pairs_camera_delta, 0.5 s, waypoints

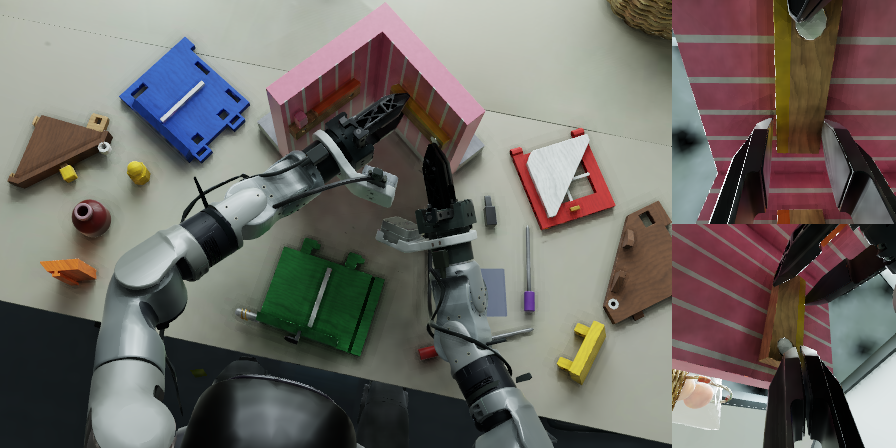R 118 -85 852, -19 -98 0, -55 11 -83, 0. L 80 -140 867, 80 -57 17, -1 27 96, 30. Camera 936, 0 -25 -97

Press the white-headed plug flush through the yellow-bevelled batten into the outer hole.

R: position x=-10 y=+7 z=+6 rotation rx=-1.0 ry=+0.3 rz=-1.3 | L: position x=+0 y=+0 z=+0 rotation rx=+0.0 ry=+0.0 rz=-0.1 grip=-30
